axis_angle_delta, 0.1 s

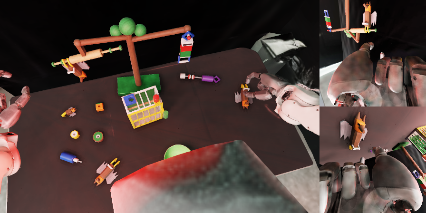R 446 -412 79, 29 37 -88, -79 61 0, 41, tips -47 -72 200, -42 -119 199, -23 -78 100, -3 -80 92, 15 -86 82. L 543 345 322, 74 -55 -38, 66 54 51, 41, tips -46 77 196, -45 126 197, -19 78 98, 0 79 93, 19 85 82. Camera 190 34 806, 35 -10 -93, -27 -96 0

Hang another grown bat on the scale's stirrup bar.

right position: 0.7 0.2 -0.2; rotation: -0.55 -0.11 0.83 24.7; gripper: 4.4; thumb: 0.0 0.0 0.0; index: 0.0 0.0 0.0
left position: 0.0 0.0 0.0; rotation: -0.96 0.18 0.22 0.1; gripper: 4.4; thumb: 0.0 0.0 0.0; index: 0.0 -0.1 0.0
